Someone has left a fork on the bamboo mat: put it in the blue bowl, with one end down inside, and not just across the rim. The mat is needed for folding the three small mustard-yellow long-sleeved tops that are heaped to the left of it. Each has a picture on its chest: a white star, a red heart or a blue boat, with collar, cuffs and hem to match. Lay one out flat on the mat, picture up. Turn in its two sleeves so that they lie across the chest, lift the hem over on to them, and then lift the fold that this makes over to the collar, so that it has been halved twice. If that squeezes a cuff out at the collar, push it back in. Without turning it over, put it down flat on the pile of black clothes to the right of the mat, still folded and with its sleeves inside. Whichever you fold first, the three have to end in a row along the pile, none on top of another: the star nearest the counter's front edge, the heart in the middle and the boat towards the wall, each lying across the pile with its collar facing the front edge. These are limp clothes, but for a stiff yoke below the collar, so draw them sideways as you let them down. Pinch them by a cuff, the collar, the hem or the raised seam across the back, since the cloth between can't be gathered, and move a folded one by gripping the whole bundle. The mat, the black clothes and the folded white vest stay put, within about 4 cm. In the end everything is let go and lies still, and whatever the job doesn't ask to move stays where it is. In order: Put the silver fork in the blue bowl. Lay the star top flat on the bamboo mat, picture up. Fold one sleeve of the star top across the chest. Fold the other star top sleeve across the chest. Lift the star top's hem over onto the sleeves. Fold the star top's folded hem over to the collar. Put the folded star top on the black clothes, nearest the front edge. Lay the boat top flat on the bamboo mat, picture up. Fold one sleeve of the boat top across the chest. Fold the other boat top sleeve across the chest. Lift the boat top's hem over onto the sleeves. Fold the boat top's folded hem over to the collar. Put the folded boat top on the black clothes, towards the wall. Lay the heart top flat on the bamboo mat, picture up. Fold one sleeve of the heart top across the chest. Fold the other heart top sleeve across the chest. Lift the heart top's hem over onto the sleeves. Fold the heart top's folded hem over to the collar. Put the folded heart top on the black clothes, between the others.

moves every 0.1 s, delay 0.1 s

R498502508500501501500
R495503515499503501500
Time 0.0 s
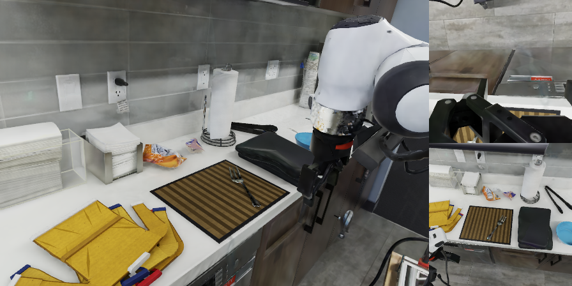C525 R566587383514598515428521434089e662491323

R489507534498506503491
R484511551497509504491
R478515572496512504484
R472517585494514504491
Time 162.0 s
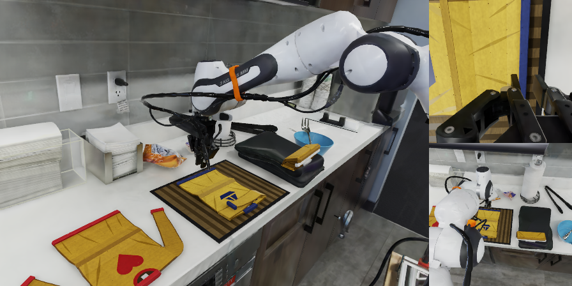C525 R502624474500600499430501572023e583516397

hold
hold
R498506500500499500500
R494513500500498500500
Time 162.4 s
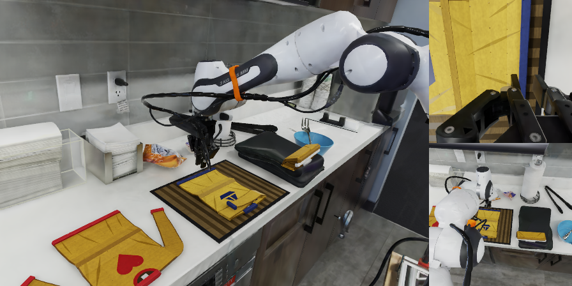C525 R502624474500600499430501571023e583516397

R493520501500497501500
R490525501500497501500
R490525503
R490523504
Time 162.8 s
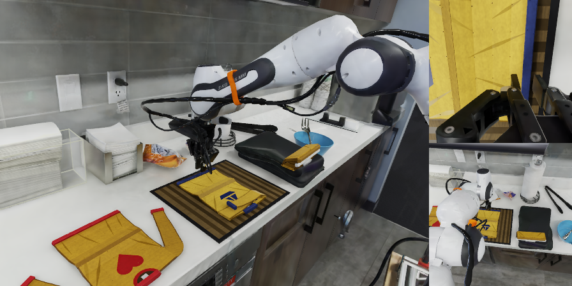C525 R502628474501600498428502569023e582518398

R491520504
R491518504
R492512504
R492507504
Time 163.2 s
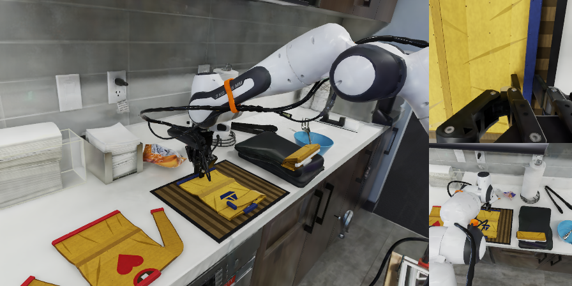C525 R501634474502600498427503569023e581521399

R493504503
R493504503
R493504503
R493504503
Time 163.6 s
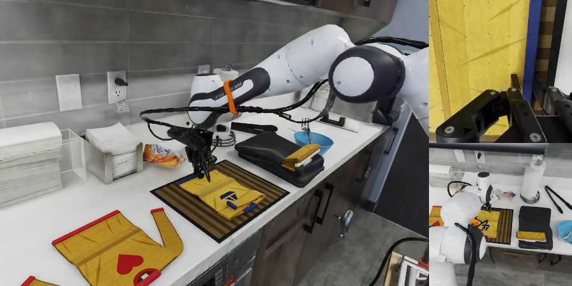C525 R501634474501600498427502569023e580521399

R494504502502500502478
R496505502501500501478
R497505501501500501481
R500507500500500500490
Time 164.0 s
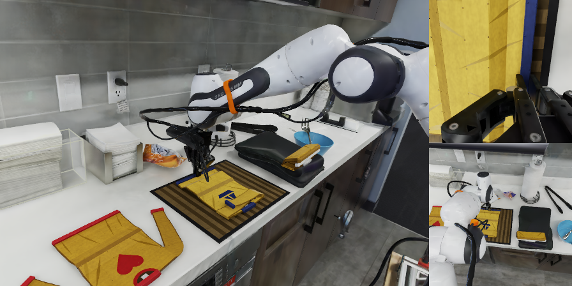C525 R499634475500600499427500569011e580521399

R500506500500500500490
R500506500500500500490
R500506500
R500506500
R500506500
R500506500
R500506500
R500506500
R500506500
R500506500
R500506500
R500506500
R500506500
R500506500
R500506500
R500506500
R500506500
R500506500
R500506500
R504498497
R507489494
R514473487
R521456480
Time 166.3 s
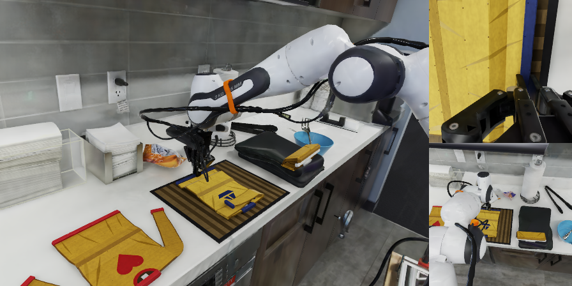C525 R499634475499600499427500569011e581521399

R532444470
R542436462
R552440453
R560448447
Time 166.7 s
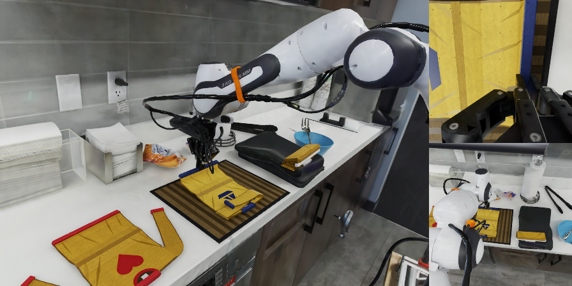C525 R502623471498600500427499568011e586512395

R565463441
R568475439
R568492439
R567503440
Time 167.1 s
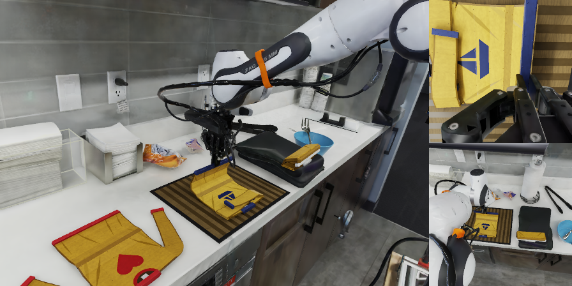C525 R515614458499600499427500568011e596498386

R561512446
R555517452
R547521459
R541523465
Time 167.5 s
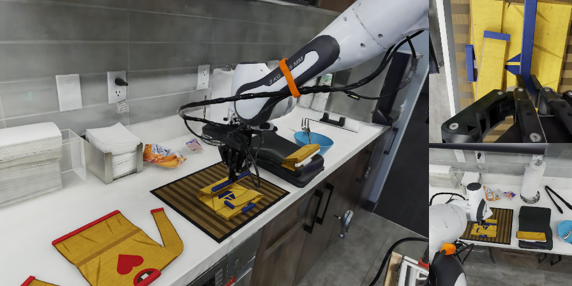C525 R529620446499600498427500568011e603491379

R534521471
R529518476
R522508482
R517500488
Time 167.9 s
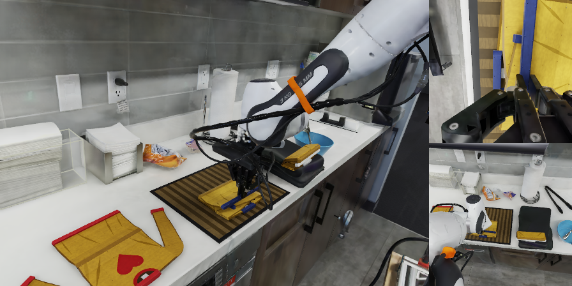C525 R535628439499600499427500568011e605490377

R516498489501501498517
R515498489500501498517
R515498489500501498517
R514497490500501498508
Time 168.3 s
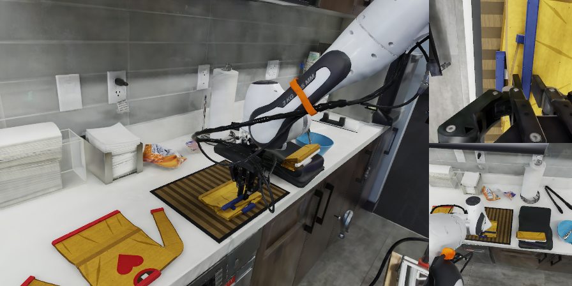C525 R536629439498600499427499568023e605489377

R512496492
R509496494
R506497497
R502498500
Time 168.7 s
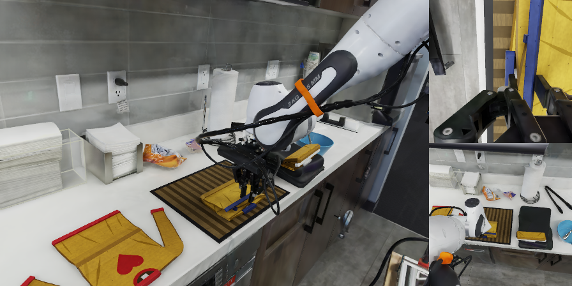C525 R539628436500600499427500568028e607488375

R500498501
R498499502
R498499502
R498488502
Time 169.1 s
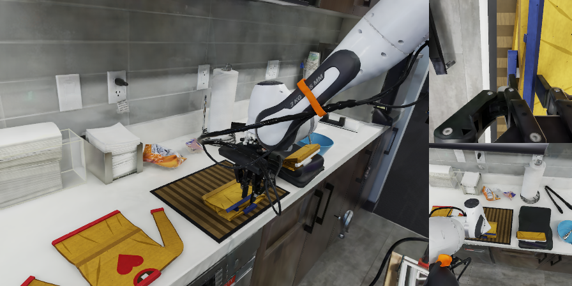C525 R540628436500600499427500569028e608488375

R498477502
R494470506
R489467510
R477477521
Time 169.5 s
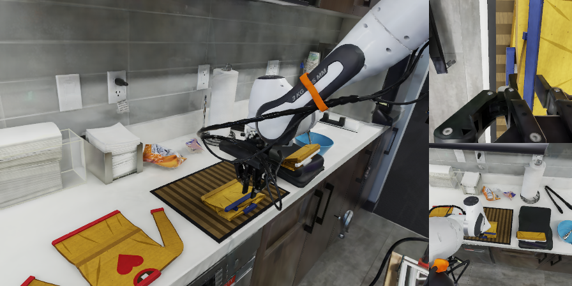C525 R539623437500600500427500569028e609487373

R467489531
R455501542
R447511550
R450517547
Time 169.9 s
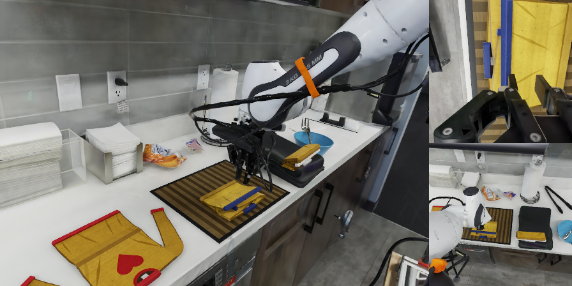C525 R532616444499600501428498569028e608488375

R456519541
R469517528
R480513517
R487508510
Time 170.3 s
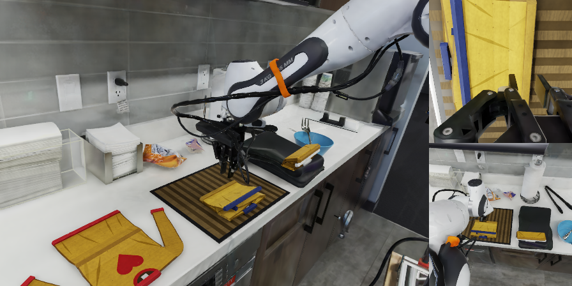C525 R522619453500600501428499569028e599494382

R491505506
R493504504
R494504503
R494505503
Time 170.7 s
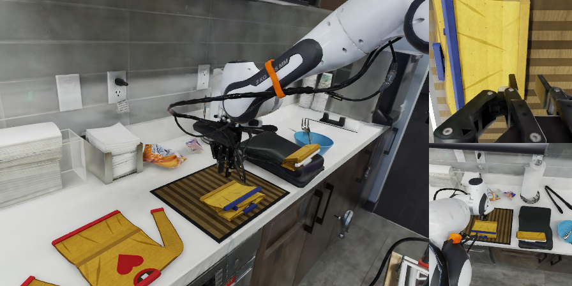C525 R521619455500600500428500569028e598496384

R496505502
R497504501
R498502500
hold
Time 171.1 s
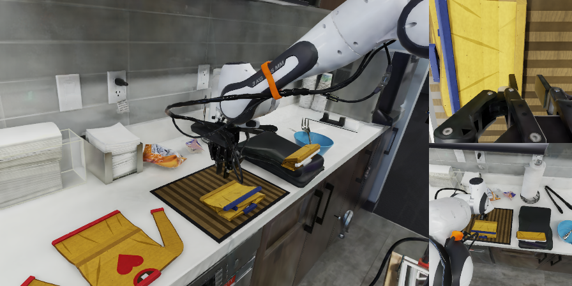C525 R520621455501600500428501569028e596497385

R500498499
R500498498
R501498498
R501498498
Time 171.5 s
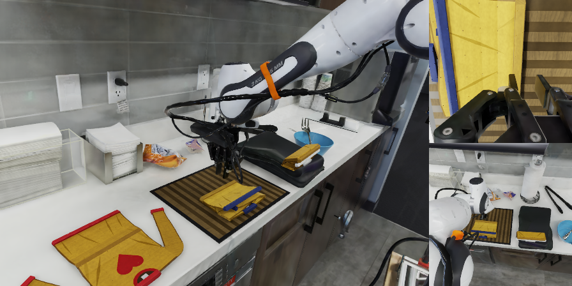C525 R519621456501600500427501569028e596497385

R501498498
R501498498
R501498498
R501498499
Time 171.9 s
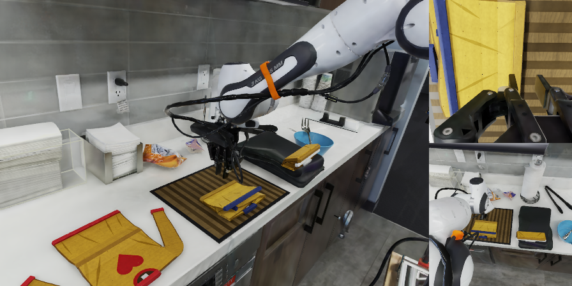C525 R519621456500600499427501569028e596497385

R502498499
R500507498
R498516498500499500500
R496525498
R494532498501498501500
R493533500
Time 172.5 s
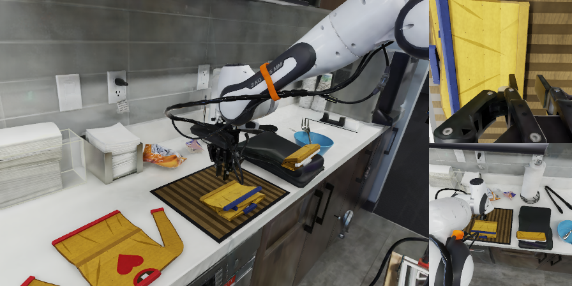C525 R520623455501600499427502568028e595498385

R493532501
R494528502
R494525503
R495519503
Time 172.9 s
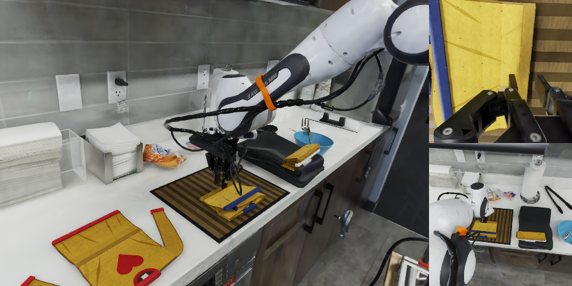C525 R519630454501600498426502568028e593500387

R495514503
R495509503
R495507503
R495507503
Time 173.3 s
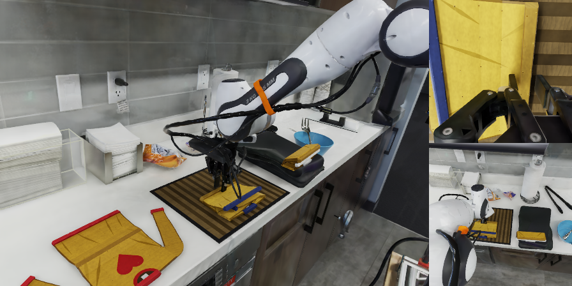C525 R519633454501600499426501568028e592502388

R496507502
R497506501501500500473
R499504500500500500473
R499503500500500500476
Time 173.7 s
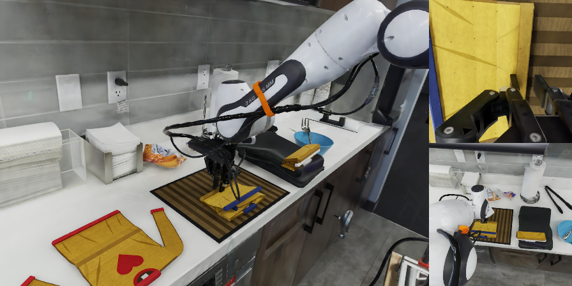C525 R518633455499600499426500567020e592502389

R500501500500500500485
R500501500500500500488
R500501500500500500488
R500501500500500500488
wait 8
R502490498
R503479497
R507464493
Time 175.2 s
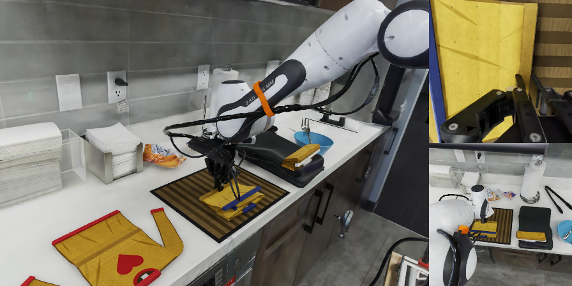C525 R518633455500600499426500567013e592502388

R511450489
R521444481
R530443473
R539455464
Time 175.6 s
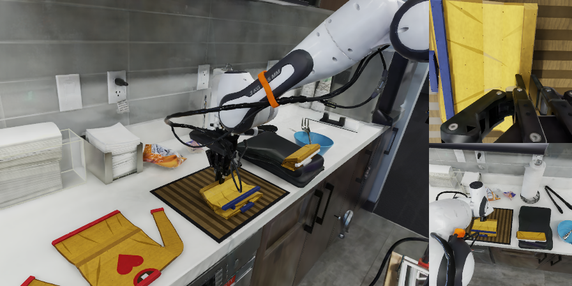C525 R519625454498600500426499567013e596498385

R546467458
R549485455
R549499455
R545510458
